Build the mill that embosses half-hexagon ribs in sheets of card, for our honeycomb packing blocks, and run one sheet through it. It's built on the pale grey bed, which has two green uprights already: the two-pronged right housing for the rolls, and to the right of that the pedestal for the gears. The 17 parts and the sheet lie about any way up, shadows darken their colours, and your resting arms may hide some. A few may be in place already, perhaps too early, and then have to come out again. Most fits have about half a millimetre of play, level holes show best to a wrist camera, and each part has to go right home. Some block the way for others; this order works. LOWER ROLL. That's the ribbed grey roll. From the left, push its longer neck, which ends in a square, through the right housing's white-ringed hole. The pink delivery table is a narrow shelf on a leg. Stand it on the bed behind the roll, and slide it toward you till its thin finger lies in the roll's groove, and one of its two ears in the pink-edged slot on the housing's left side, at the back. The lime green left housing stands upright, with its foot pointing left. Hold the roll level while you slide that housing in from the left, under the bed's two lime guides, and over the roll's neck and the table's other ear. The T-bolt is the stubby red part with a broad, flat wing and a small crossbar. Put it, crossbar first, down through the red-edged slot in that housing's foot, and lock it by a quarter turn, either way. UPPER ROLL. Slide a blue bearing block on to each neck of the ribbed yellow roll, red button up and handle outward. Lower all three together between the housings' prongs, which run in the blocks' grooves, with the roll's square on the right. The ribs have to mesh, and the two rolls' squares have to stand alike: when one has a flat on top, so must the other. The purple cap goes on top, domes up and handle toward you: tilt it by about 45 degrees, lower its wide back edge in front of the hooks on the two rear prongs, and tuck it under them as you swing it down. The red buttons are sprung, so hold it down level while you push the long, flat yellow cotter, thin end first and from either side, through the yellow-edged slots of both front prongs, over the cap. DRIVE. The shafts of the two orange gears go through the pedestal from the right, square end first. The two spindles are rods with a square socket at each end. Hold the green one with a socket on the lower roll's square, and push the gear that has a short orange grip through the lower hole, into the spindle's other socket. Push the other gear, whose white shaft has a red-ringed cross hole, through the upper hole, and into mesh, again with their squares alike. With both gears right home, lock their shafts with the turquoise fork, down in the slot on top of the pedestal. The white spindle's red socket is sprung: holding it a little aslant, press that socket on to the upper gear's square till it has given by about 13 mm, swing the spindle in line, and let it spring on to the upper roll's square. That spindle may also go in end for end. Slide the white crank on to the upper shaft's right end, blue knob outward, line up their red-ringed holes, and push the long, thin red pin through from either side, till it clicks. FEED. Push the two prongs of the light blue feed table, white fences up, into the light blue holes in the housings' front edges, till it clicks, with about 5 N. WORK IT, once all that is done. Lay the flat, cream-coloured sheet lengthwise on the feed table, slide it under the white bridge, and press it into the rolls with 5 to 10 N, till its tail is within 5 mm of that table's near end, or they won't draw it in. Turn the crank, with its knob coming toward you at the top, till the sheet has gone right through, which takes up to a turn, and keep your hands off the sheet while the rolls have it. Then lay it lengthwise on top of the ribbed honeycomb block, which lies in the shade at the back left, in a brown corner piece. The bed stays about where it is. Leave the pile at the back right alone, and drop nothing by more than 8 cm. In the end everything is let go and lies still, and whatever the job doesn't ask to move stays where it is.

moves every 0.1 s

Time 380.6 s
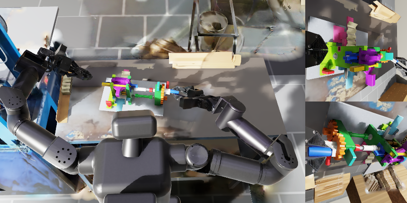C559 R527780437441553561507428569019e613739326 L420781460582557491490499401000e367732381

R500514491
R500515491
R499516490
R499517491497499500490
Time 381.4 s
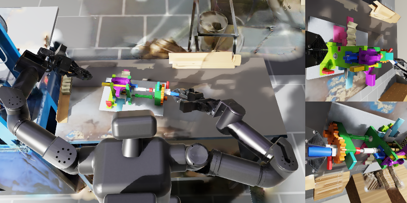C559 R527782436441552562507427567019e613739323 L420781460582557491490499401000e367732381

hold
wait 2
R500501499
R500501499500500500540
R500501499500500500540
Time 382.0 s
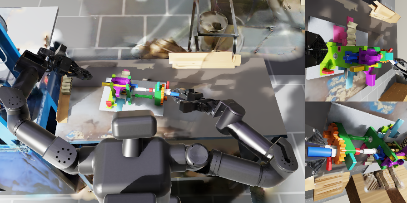C559 R527782435441552562507427568034e613739323 L420781460582557491490499401000e367732381

R501500500500500500535
R502499500500500500516
R502499501500500500505
R502499501
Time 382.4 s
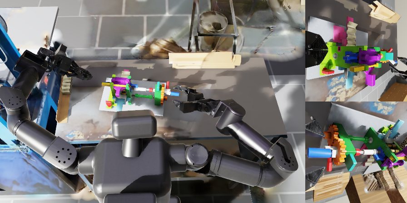C559 R527783435441552562507427568059e613739323 L420781460582557491490499401000e367732381

R500499501
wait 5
R506496497 L503497500499496502500
R511492493 L507494501497492503500
R521485489 L509487501497489504500
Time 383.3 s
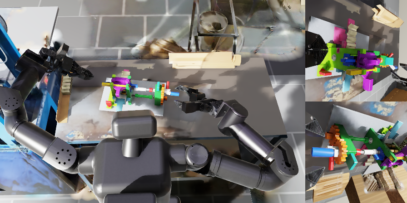C559 R530780433441553561506427569059e612740319 L422780460580560496498496400000e365730378

R525481486 L511485502497487505500
R523484490 L509486501498491504500
R523483490 L510485501497490505514
R525481486 L512486503496486506509
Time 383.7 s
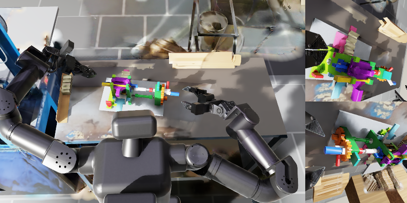C559 R538774427441553561506428569059e608742308 L426776462575566506517490402004e362724374

R520486492 L510486501498491504507
R517488494 L511485501498490504511
R516487490 L512486503496485505511
R516488492 L518481502496485506519
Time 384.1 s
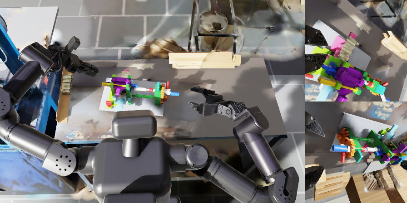C559 R545769423441552561506427568059e605743302 L431772462568572516536486408017e363719372

R512492495 L519482503496485507514
R506496498 L520483503496485507520e512487512
R503499500 L520484503496485507514e515488516
L523488502495486507520
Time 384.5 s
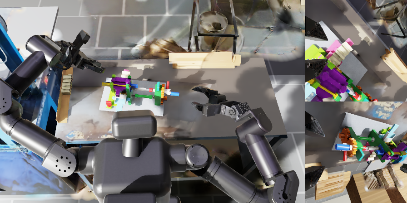C559 R547767422441552562507427568059e605744300 L438766464555579525558485420039e368713377

L522492503494485507514
L522492505495485507520
L522494505496484507514
L522498505495484507513
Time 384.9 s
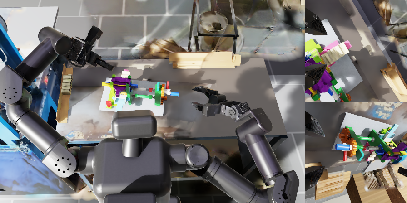C559 R547767422441552562507427568059e604744300 L447764465541586530577485438059e378706385

L520501504495485508507
L519504505495484508500
L519505505495484508500
L517509505495484508500
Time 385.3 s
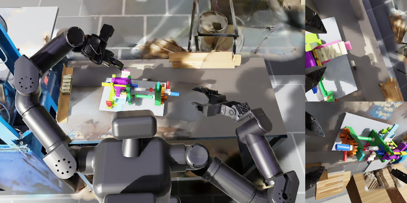C559 R547767422441552562507427568059e604744300 L455766466525592530591489459064e389700390

L517510504495484508500
L514514503495484508500
L512517503495484508500
L507525502496487507500
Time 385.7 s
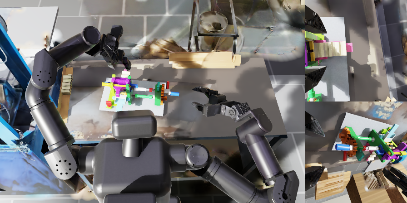C559 R547767422441552562507427568059e604744300 L461772468509596528598496482064e400697394

L504529501497491505500e507517513
L501524498497495503500e498521511
L503521497497498500500
L501518501
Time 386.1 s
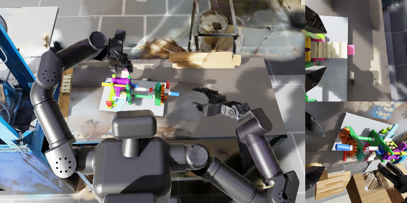C559 R547767422441552562507427568059e604744300 L461780468503597526599500489064e402703398

L500517501
L500515500e493518505
L500513500e492520505
L501511499
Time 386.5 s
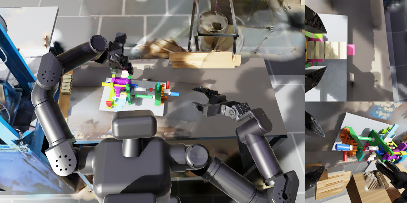C559 R547767422441552562507427568059e604744300 L461785469503597526599500489064e401708399

L500509500
L500508501
L500508502e496514503
L500508501e495516504
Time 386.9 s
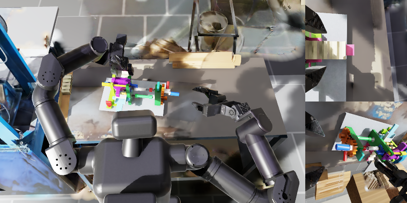C559 R547767422441552562507427568059e604744300 L462787469503597526599500489064e400711400

L500507500
L500504499
hold
hold
L499504501
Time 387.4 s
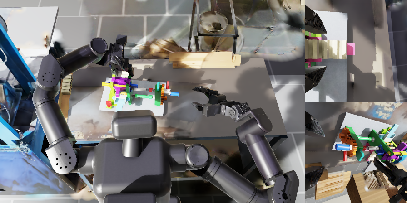C559 R547767422441552562507427568059e604744300 L462789469503597525599500489064e400713401

L499508502
L499513503
L500514504e498515503
L500511502e497515503
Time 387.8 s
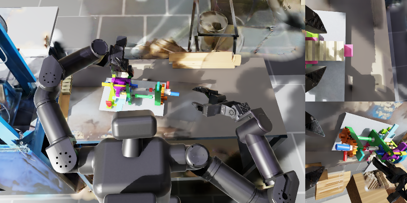C559 R547767422441552562507427568059e604744300 L461792471503597526599500489064e400716402

L501511500
L499510501
L500509502
L500508502
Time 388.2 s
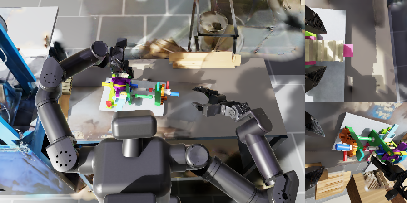C559 R547767422441552562507427568059e604744300 L461796471503597525599500489064e400719402

L501508501e498511502
L501509501e498513502
L501508500
L499504500500500500467
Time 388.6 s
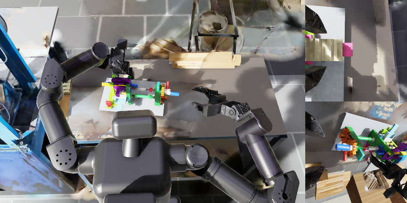C559 R547767422441552562507427568059e604744300 L462798472503597525599500489061e400722403

L499501500500500500467
L500501500500500499474
L500501500500500499487
L500501500500500500487
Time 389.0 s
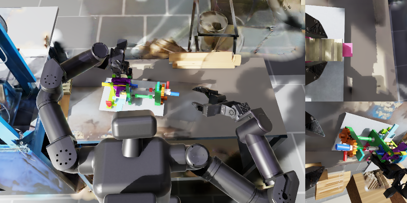C559 R547767422441552562507427568059e604744300 L462798472504597526599499489045e400722403

L500501500500500500487
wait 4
L500500501
L500500503
L500500504
L500500504
L500499504
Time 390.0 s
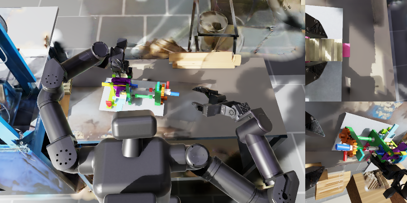C559 R547767422441552562507427568059e604744300 L462798474504597526599499489045e401723403

L500499504
L501499505e504507502
L501498505e505507503
L503498506
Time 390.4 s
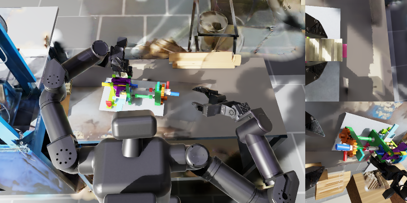C559 R547767422441552562507427568059e604744300 L461798475503597526599499489045e402724404

L502497507
L502497505
L502498504
L501498504
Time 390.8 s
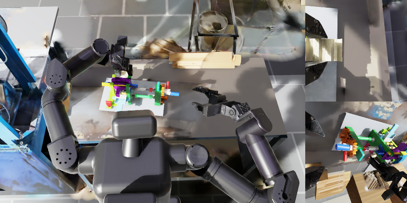C559 R547767422441552562507427568059e604744300 L462798477503597526599499489045e405724405

L501498503
L501498501
hold
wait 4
L501489502
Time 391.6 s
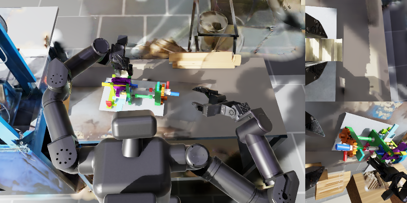C559 R547767422441552562507427568059e604744300 L462797478504597525599499489045e406724405

L501480505
L500461506
L500447505
L500438502502498501490e509479498
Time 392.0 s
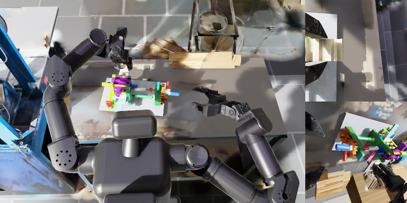C559 R547767422441552562507427568059e604744300 L462782478503597525599500489045e408718405

L499438498502497503490e508478496
L487460495
L472479496501498502490
L464490496500497503490
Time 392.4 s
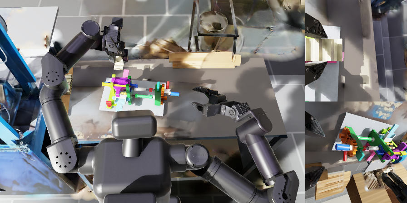C559 R547767422441552562507427568059e604744300 L456768476499597525600503491045e406712403

L464498498501498502490
L463505499501498502490e477493490
L460510499500497502490e478494490
L472504500
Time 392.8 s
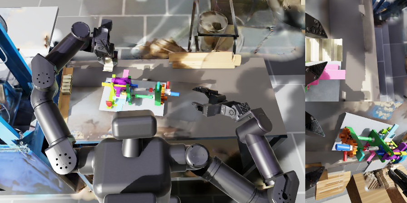C559 R547767422441552562507427568059e604744300 L442770476496597526600506494045e398711399

L474505500
L469508499500499502490
L461511500500497502490
L475509499e489497493
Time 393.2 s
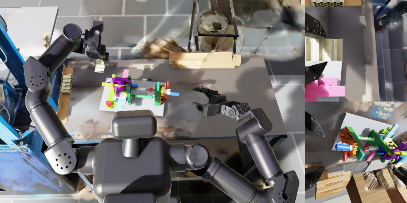C559 R547767422441552562507427568059e604744300 L431773476493596526600508496045e392712397

L475509498499498501490e490496493
L467507500500499503490
L461509500501498502490
L474507499
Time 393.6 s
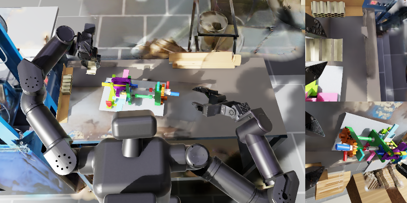C559 R547767422441552562507427568059e604744300 L419777476490596526599511497045e387712394

L476509498500498501490
L471510499
L463512498499498502490
L474508499
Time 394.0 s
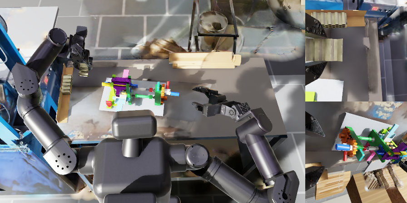C559 R547767422441552562507427568059e604744300 L408780475488596526599513499045e383714392

L476508499500498501490
L469511499
L462513498500497501490
L475508498
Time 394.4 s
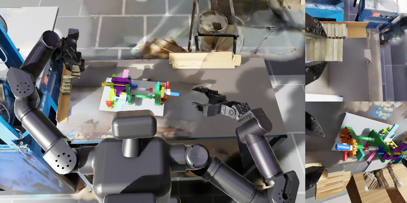C559 R547767422441552562507427568059e604744300 L397783475485595526599515501045e380716390

L477509498499498501490
L471512500
L464516499500498502490
L476511498
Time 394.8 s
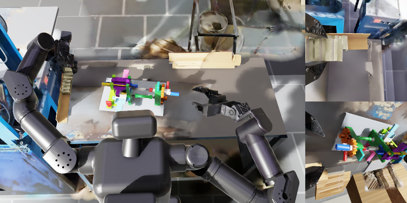C559 R547767422441552562507427568059e604744300 L386788475482595526598518503045e378718389

L482517500499498501490
L481523504
L479527503499498501490
L488518501
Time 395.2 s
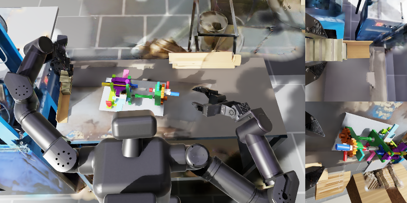C559 R547767422441552562507427568059e604744300 L379795476480595525598519504045e377722390

L494516501500499501490
L497516502
L498518501
L497515501
